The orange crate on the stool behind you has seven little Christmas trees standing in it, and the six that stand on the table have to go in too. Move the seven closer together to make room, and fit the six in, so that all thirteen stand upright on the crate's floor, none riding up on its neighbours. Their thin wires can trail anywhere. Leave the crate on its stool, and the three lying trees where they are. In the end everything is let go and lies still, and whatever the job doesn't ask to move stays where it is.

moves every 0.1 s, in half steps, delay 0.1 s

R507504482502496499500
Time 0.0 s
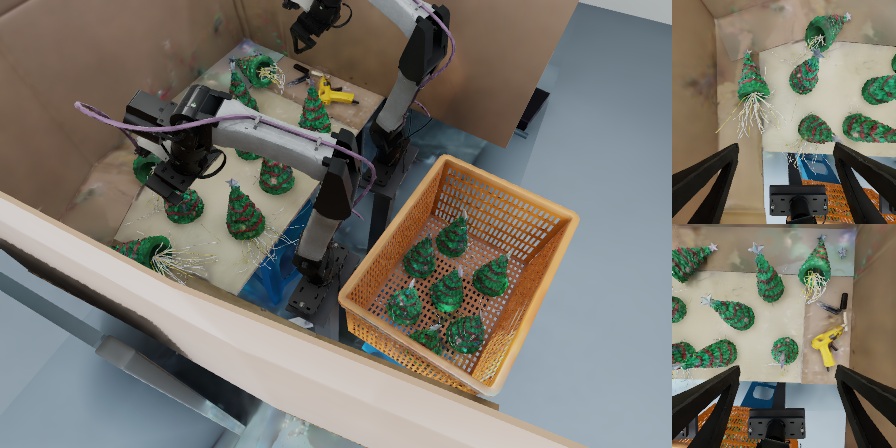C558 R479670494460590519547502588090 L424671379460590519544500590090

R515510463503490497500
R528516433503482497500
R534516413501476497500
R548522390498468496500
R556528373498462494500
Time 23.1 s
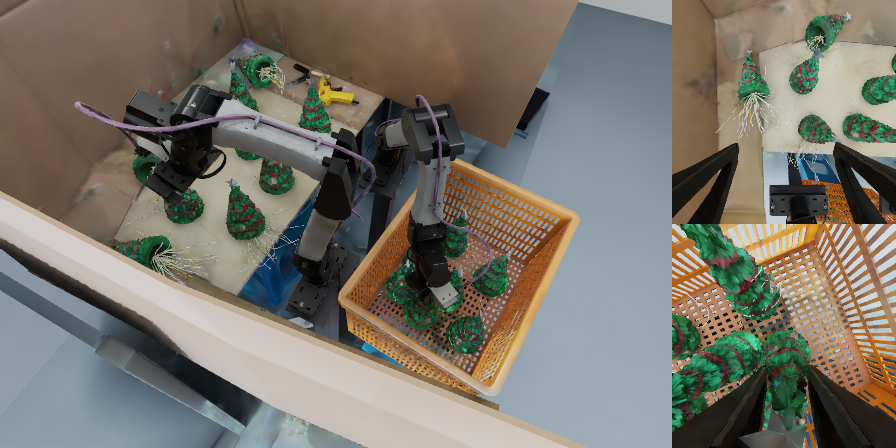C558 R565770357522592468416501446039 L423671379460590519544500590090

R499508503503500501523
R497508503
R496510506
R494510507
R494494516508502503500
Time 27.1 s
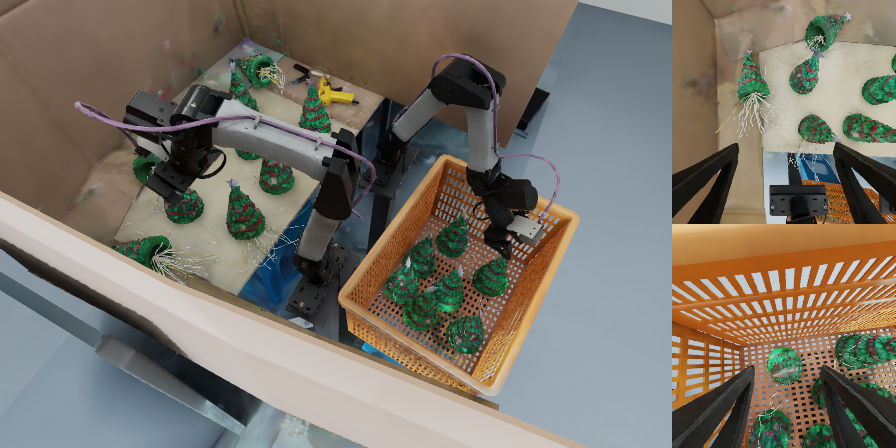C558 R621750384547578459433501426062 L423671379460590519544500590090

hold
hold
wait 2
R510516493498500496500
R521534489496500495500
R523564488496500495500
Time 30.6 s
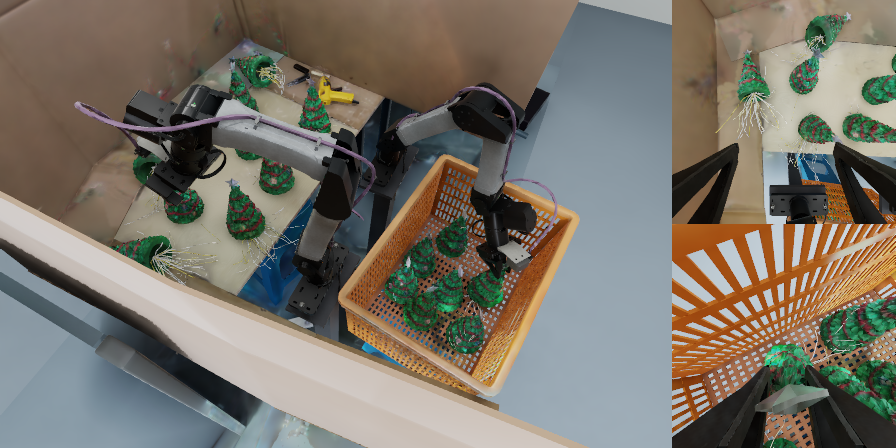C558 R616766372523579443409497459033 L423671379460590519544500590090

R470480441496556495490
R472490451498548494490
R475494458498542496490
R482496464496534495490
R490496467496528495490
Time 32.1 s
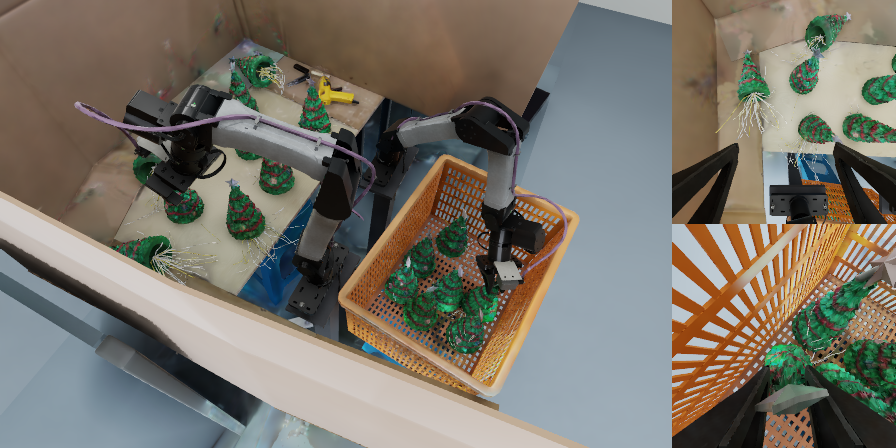C558 R609770362503580439400499493033 L423671379460590519544500590090

R504490494
R507492495
R506492498
R506492498
R504494498
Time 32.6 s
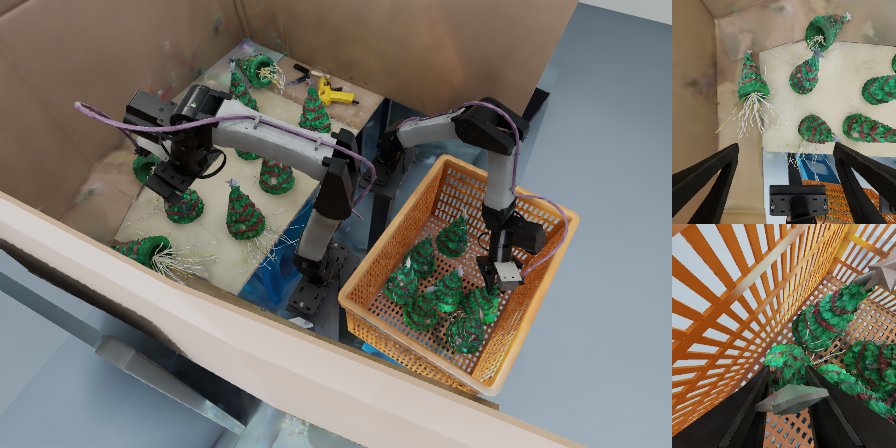C558 R610769362503579439400499494033 L423671379460590519544500590090

R504494498
R504494498
R504494498
R502494499
R502494499
R502494499
R502494499
R502496499
R501494497
R501496497
R501496497
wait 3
R500500500500500500531
R500500500500500500531
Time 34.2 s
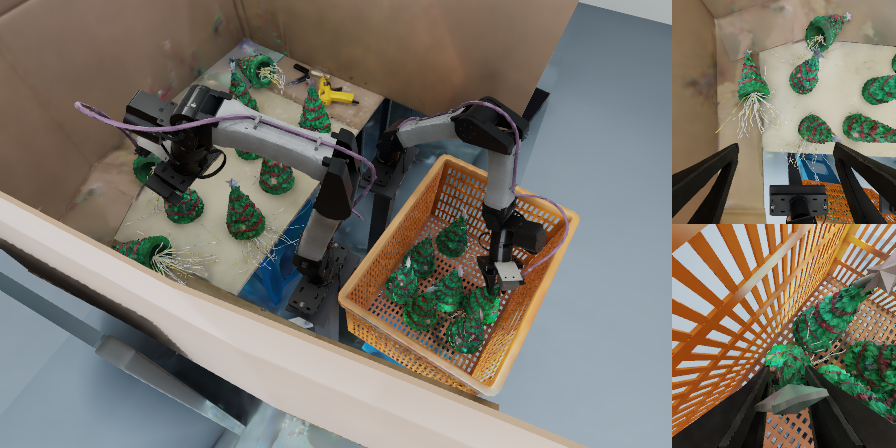C558 R610769361503579439400500494035 L423671379460590519544500590090

R500500500500500500527
R499506503
R496512506
R494514507
R494514507
R490496511504500505500
R485478515508498508500
R484450518508498508500
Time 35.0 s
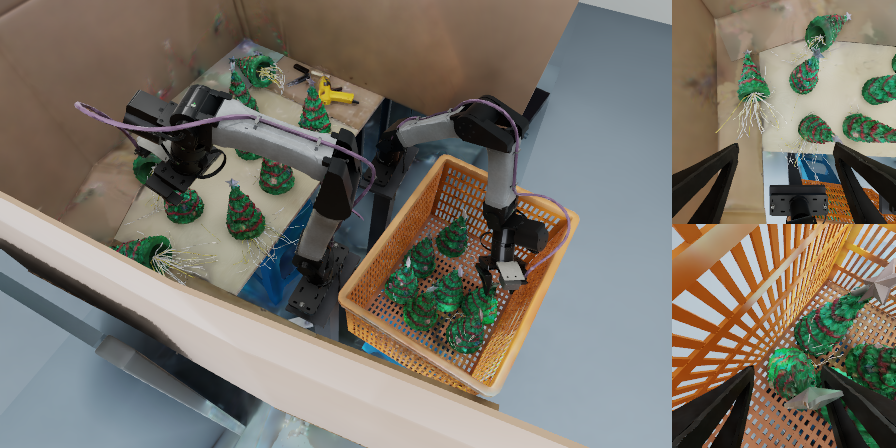C558 R610767361503579438400500494062 L423671379460590519544500590090

R484426518508496508500
R486408523509492507500
R480408530512488508500
R479426548517476508500
R479444563519466509500
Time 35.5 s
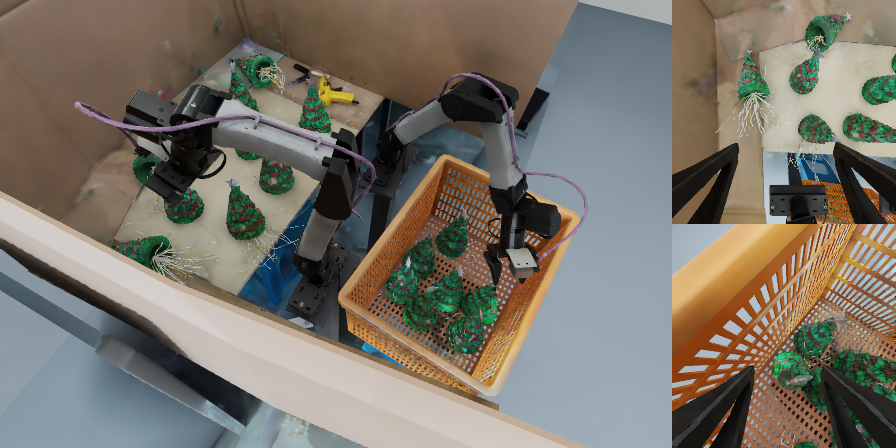C558 R611745361507577437400502491062 L423671379460590519544500590090

R477472584524452511500
R479490598529442511500
R475512618532430513500
R474528631532422514500
R468540642533416516500
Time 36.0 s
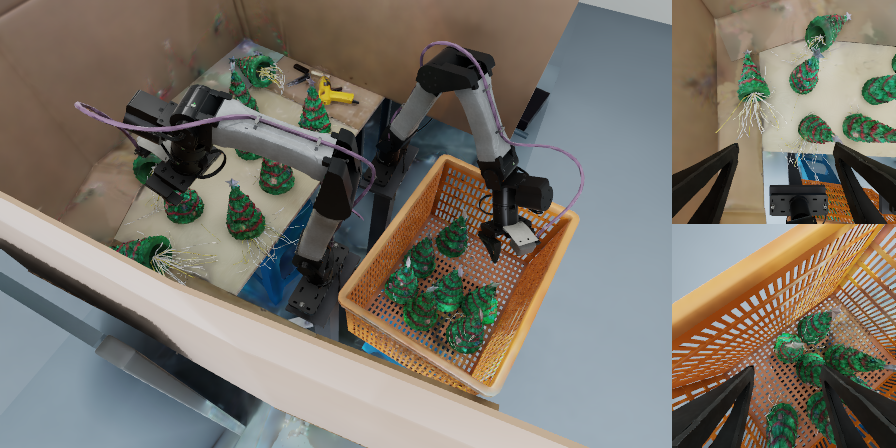C558 R607738377521584451408500460062 L423671379460590519544500590090

R467546650532412519500
R465546650531410521500
R462544649529410522500
R464540640525416522500
R465538631523420523500
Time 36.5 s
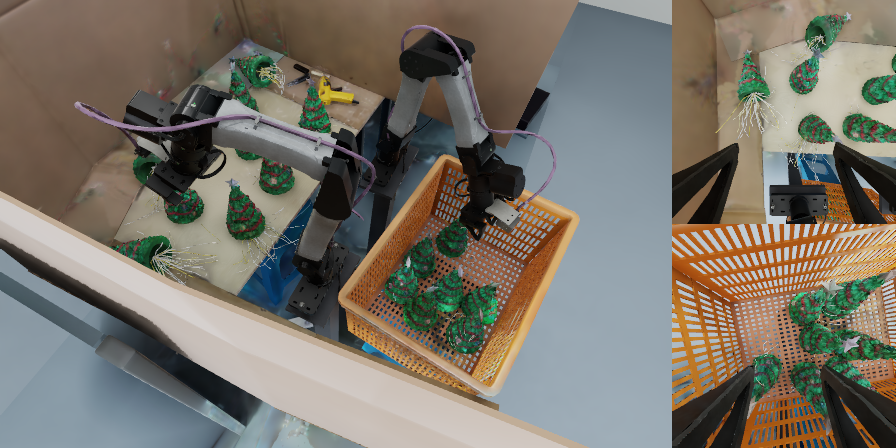C558 R599744400527593475437497422062 L423671379460590519544500590090

R468532612519434520500
R470530598518442516500
R473524579516458513500
R477522567516468511500
R482516549514478507500
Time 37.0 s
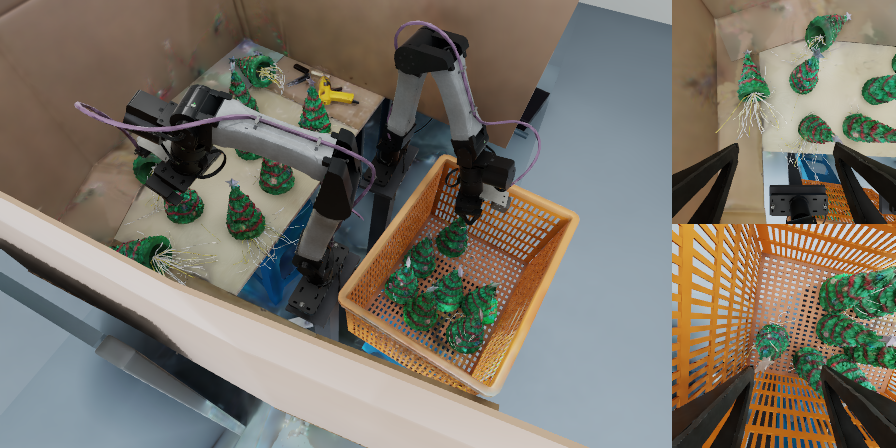C558 R596748413524596487464496407062 L423671379460590519544500590090

R485514541513486505500
R485512535512490503500
R486512534512492503500
R486510532512492503500
R487510532512494503500
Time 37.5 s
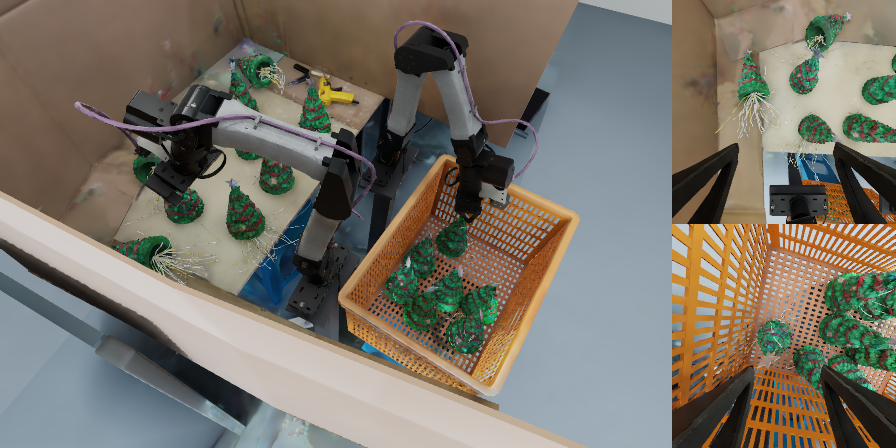C558 R595748414523597489468497405062 L423671379460590519544500590090

R488508527510494502500
R493506518507496501500
R498502510
hold
hold
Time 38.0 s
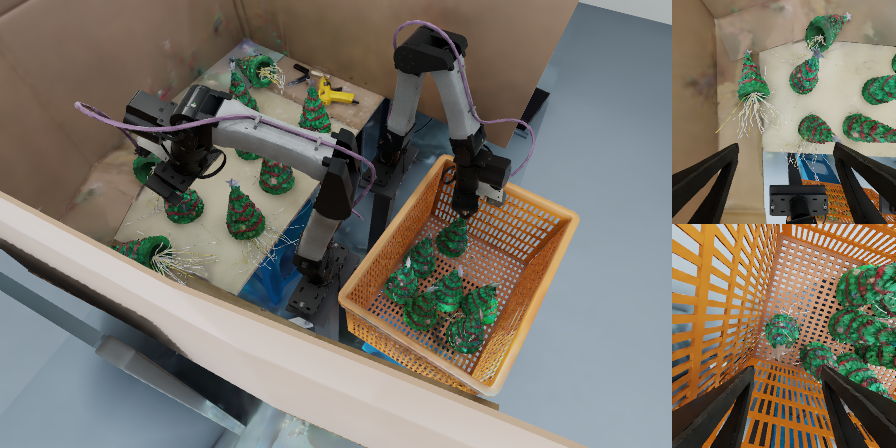C558 R594749418522597494470501404062 L423671379460590519544500590090

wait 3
R509486496
R515472495
R533490490495496493500
R549512481490494487500
R537550484491500489500
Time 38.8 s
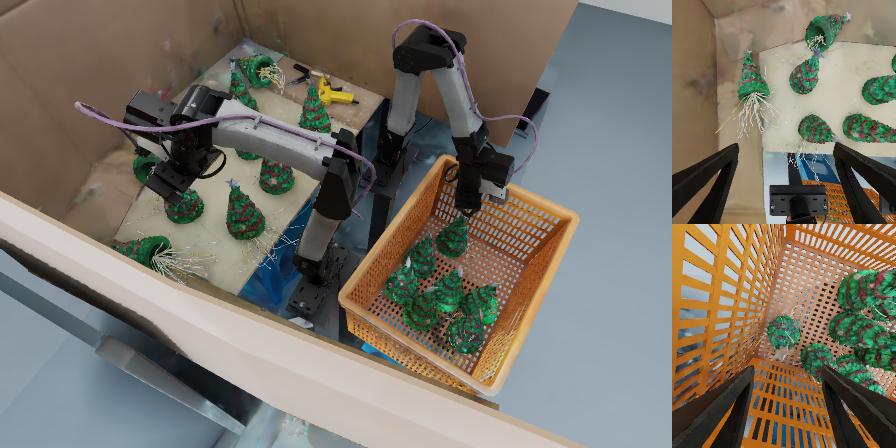C558 R597748418524597494473501404062 L423671379460590519544500590090

R525576487494506492500
R511586491496508495500
R509584492496508495500
R510570489495506493500
R509560490494506496500
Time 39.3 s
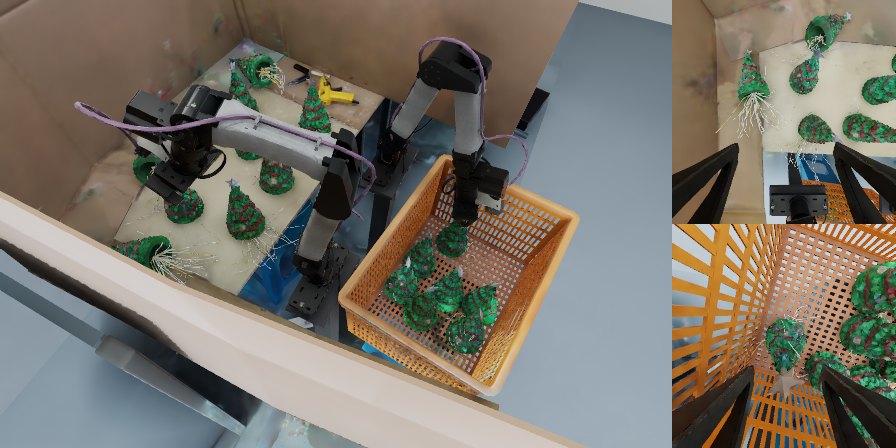C558 R597764420522597495473502404062 L423671379460590519544500590090

R503548492495506498500
R498542494498506501500
R496528495498506501489
R495518493498504501489
R497510493496504500494
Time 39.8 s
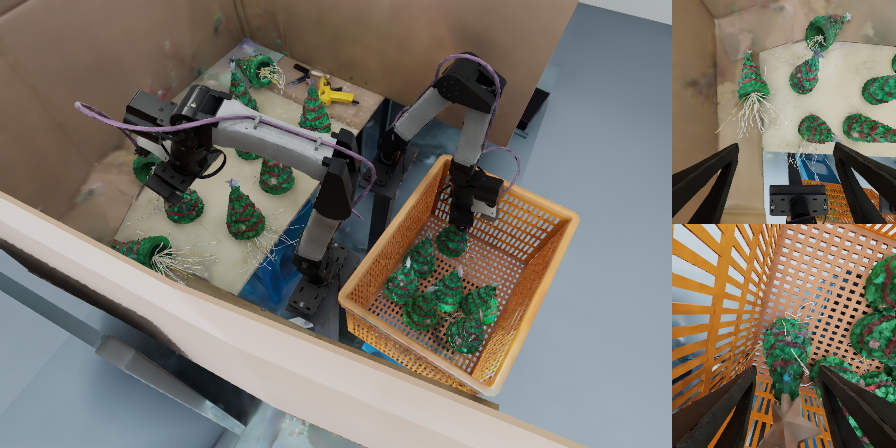C558 R597771420522597496472502404055 L423671379460590519544500590090

R495508493
R494510496
R492510497
R492510497499504503460
R492506497499504503460
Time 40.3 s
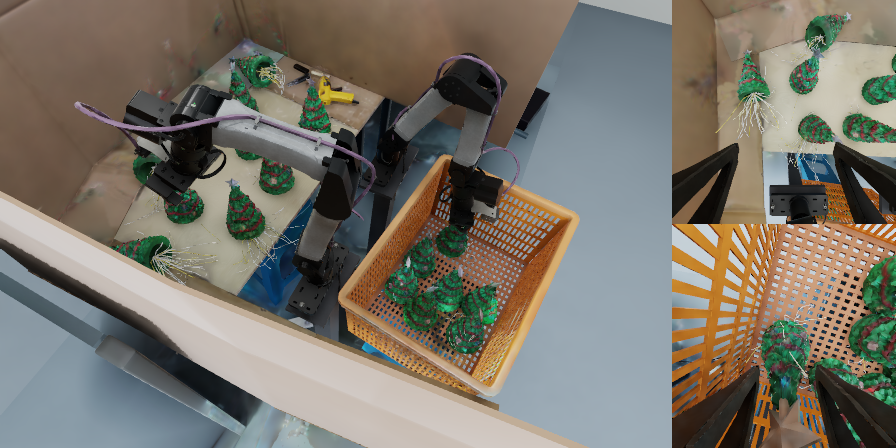C558 R597772420523597495472502404034 L423671379460590519544500590090

R497502497499502503466
R497502497499502503466
R497502497499502503466
R498492496
R499484498501502502490
R497466499
R497446499
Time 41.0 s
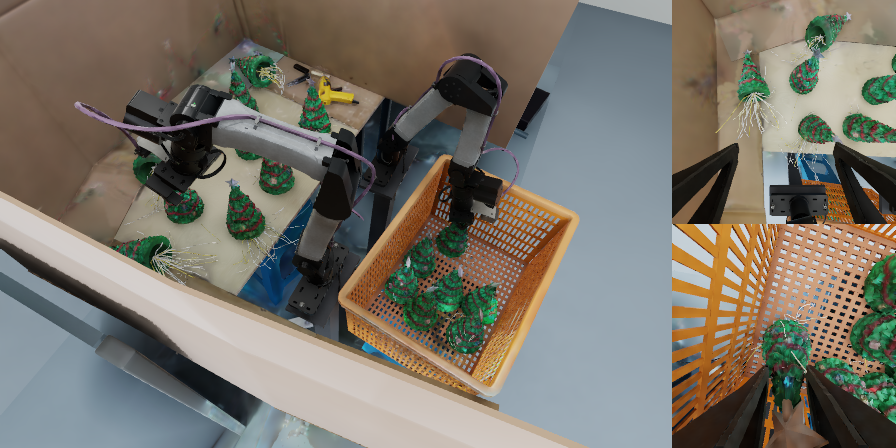C558 R596772420523597495471501404034 L423671379460590519544500590090

R492444508498500494490
R491450515495500489490
R481474526498500490490
R481490528499498492490
R500498515498496490490
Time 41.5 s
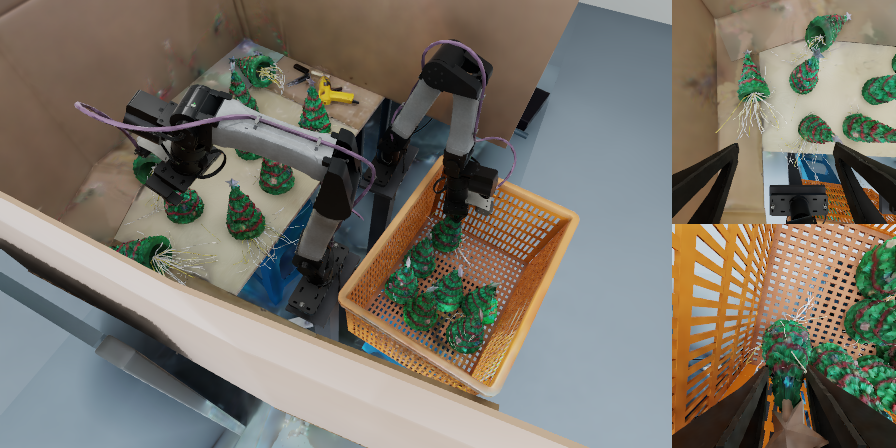C558 R590766423520598493469500405034 L423671379460590519544500590090

R516500502496496486490
R521504498497498488490
R511512504500498496490
R505508507
R509500505
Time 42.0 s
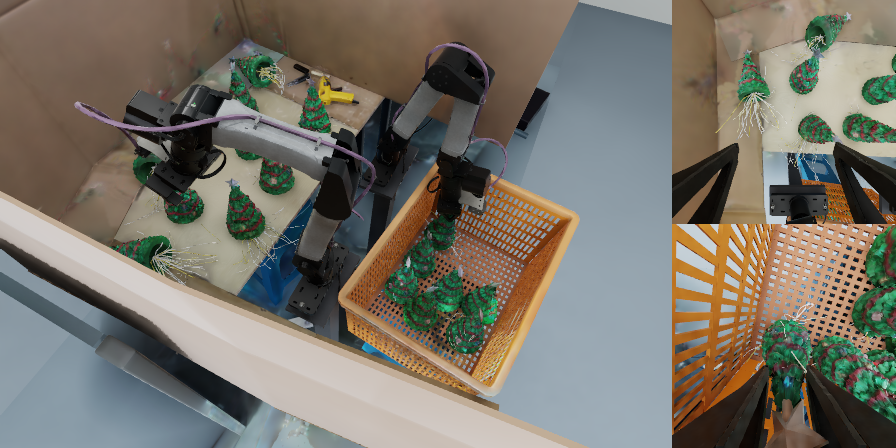C558 R587770426519598494469500405034 L423671379460590519544500590090

R515494500499496492490
R517492499499496492490
R515492500499496492490
R513492501499496494490
R513492501499496494490
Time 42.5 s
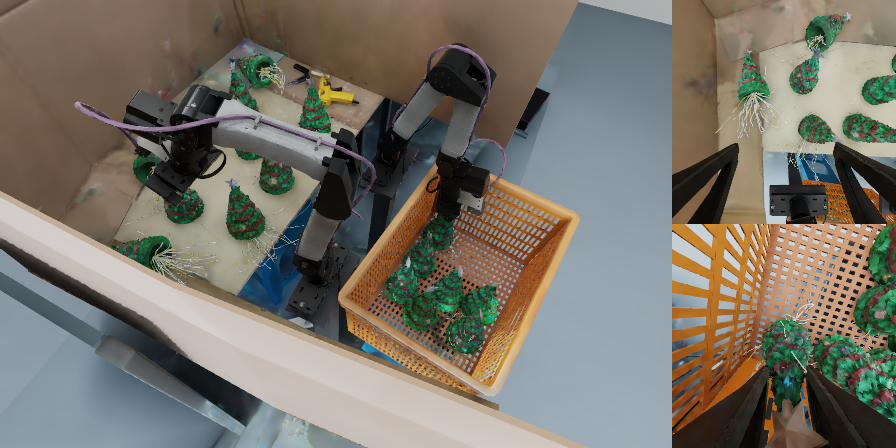C558 R587770425520598493469500405034 L423671379460590519544500590090

R512494502500496496490
R511494500
R509494500
R509494500
R508494499
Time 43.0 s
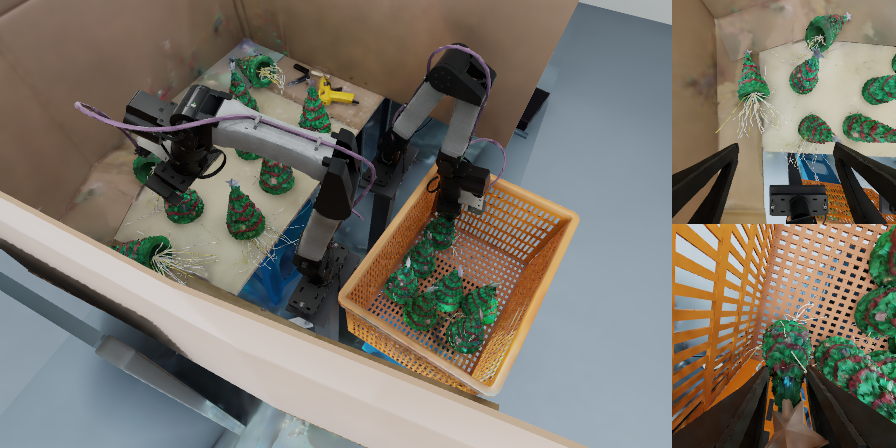C558 R588769426521598494470500405034 L423671379460590519544500590090

R504496498
R502500499
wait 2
R493508503502502504490
R486514508505502507490
R486514508505502507529
R488514507503502507529
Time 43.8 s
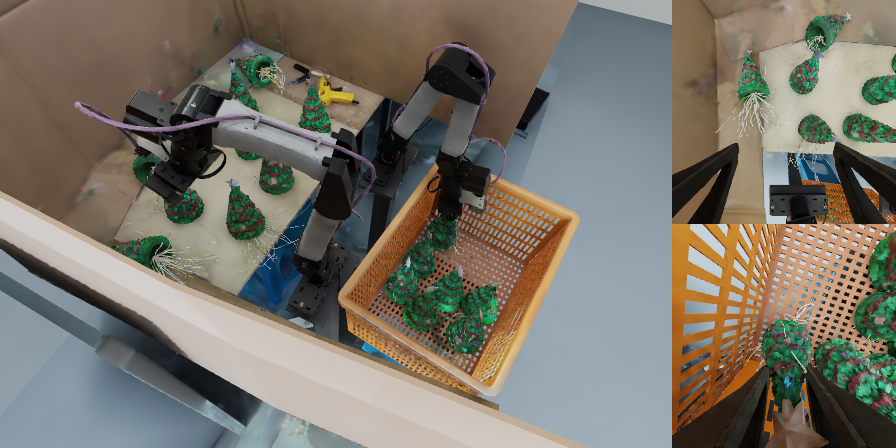C558 R588769426522597494470501404035 L423671379460590519544500590090

R489512505502502506525
R489510505
R487512506502502506500
R487512506502502506500
R478496510505502511500
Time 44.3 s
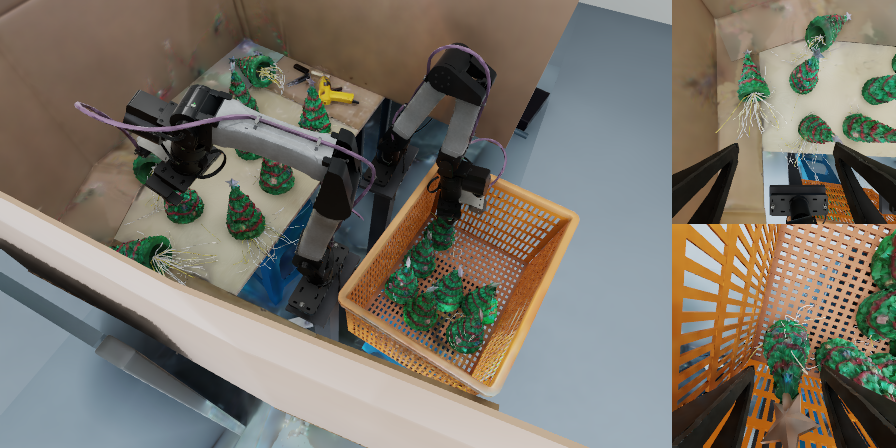C558 R588770426520598495471501404062 L423671379460590519544500590090

R471476513506502513500
R472452512506502513500
R477436508504502509500
R476432506505504511500
R472432506506506513500
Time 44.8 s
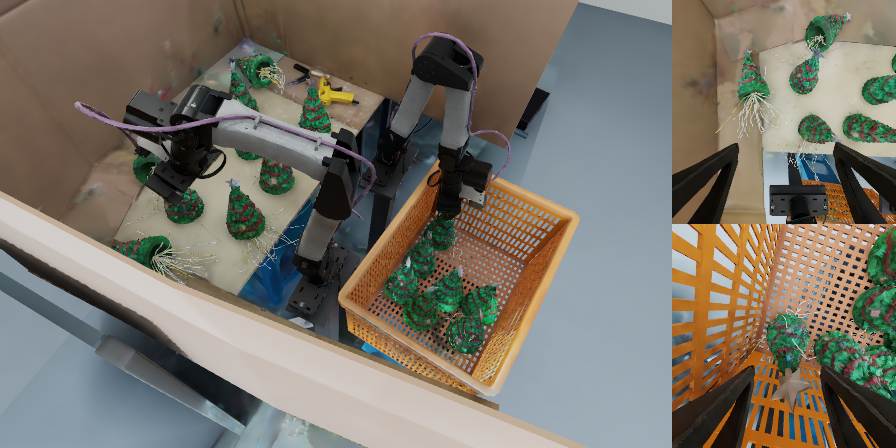C558 R587761427520598495471501404062 L423671379460590519544500590090

R465426504506508515500
R460418502506512515500
R451404487506524513500
R443394474506534508500
R420398467504544505500
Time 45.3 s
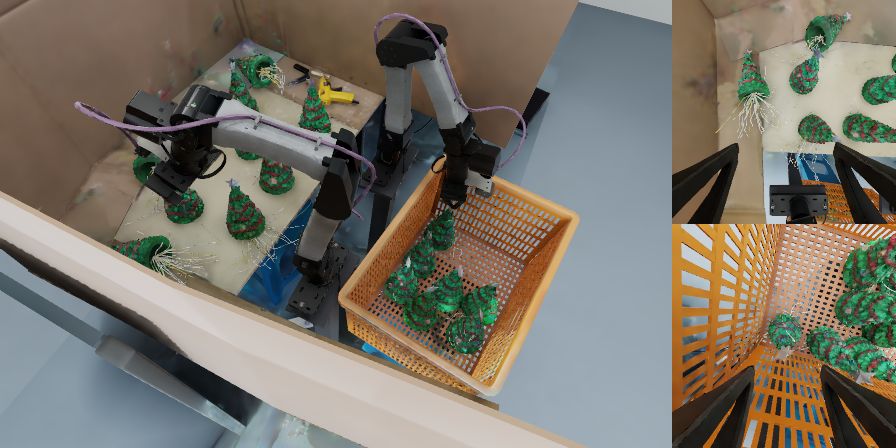C558 R585742423520598493462502407062 L423671379460590519544500590090

R403404468502550499500
R380422469499562498500
R371432469498570496500
R369442469498574494500
R374446470497576493500
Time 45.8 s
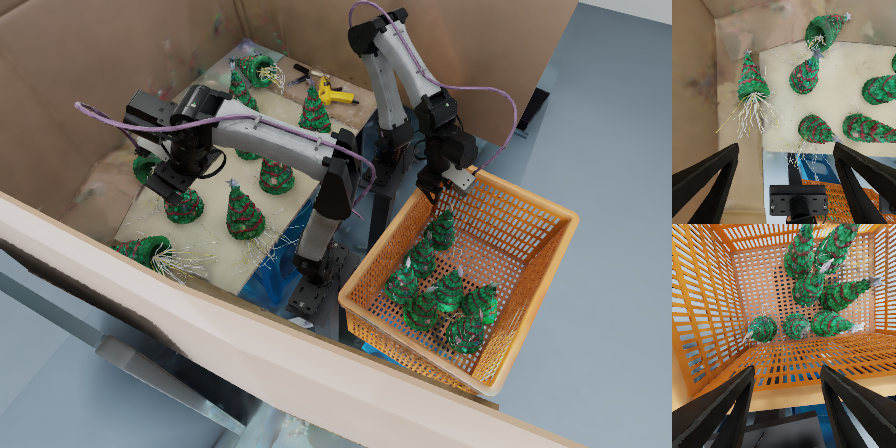C558 R564725411520595478425500434062 L423671379460590519544500590090

R379450476495574493500
R382452479493572494500
R383456487491572495500
R382458490489572496500
R382458503486570497500
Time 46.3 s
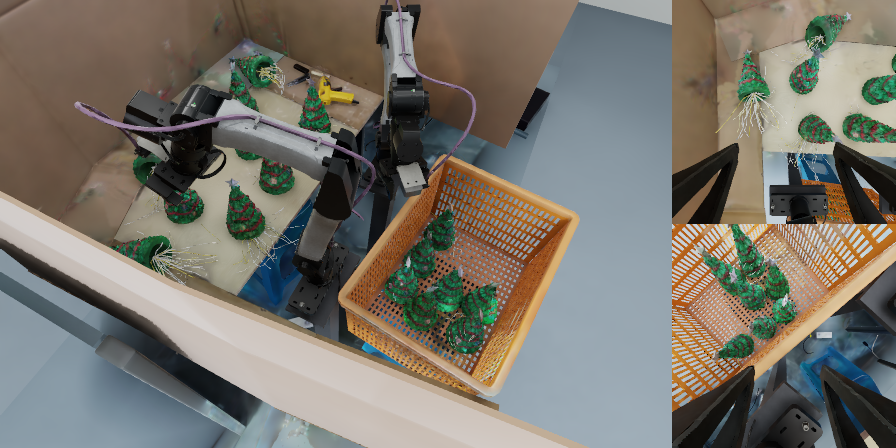C558 R538717405506593464401501486062 L423671379460590519544500590090

R381456512485570500500
R378450526484568503500
R378446535484568503500
R373438548483568505500
R372434556483566507500
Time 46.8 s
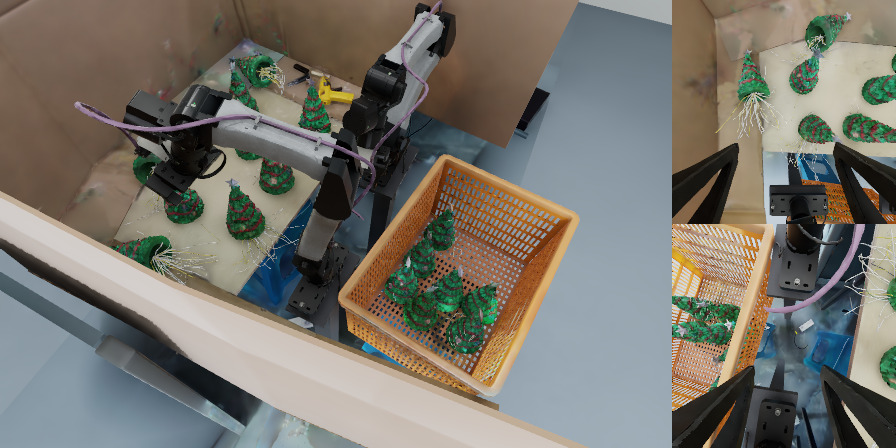C558 R510708411482589458409501541062 L423671379460590519544500590090

R373430564485562511500
R374428566486558513500
R373424570487552514500
R368420572487548516500
R367424564487538521500
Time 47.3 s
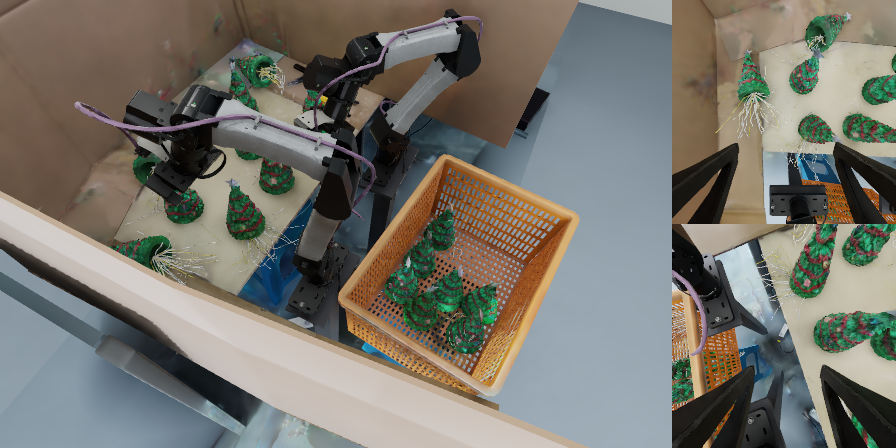C558 R483696427459585466439502579062 L423671379460590519544500590090

R368434557490530522500
R383452542492518521500
R392460533492512521500
R417472520495506518500
R436482513497502514500
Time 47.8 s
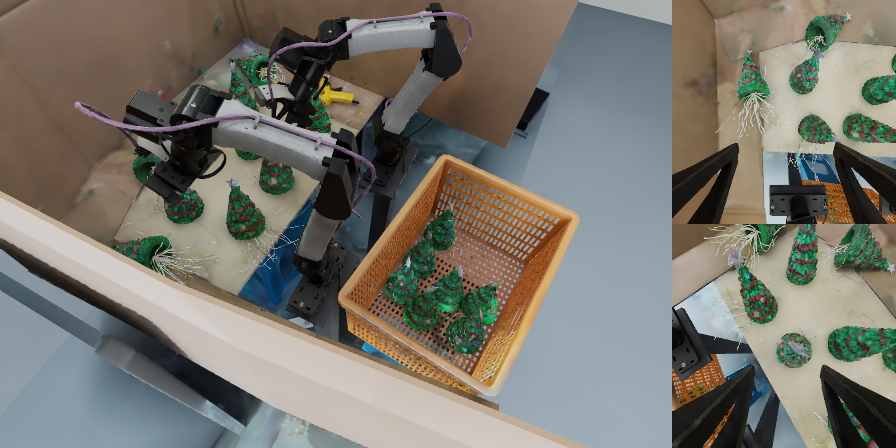C558 R463691437451582471453503588062 L423671379460590519544500590090

R461482506498500512500
R475478502498500512500
R482474503498500512500
R486474502498500512500
R486476502498500512500
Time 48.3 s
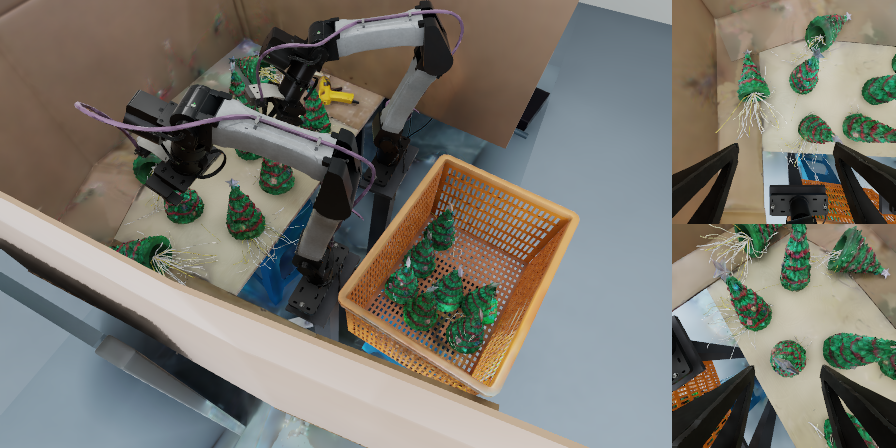C558 R458692437450581471454503588062 L423671379460590519544500590090

R488478503498500510500
R488480503498500510500
R492484501499498507500
R497490499
R500494500
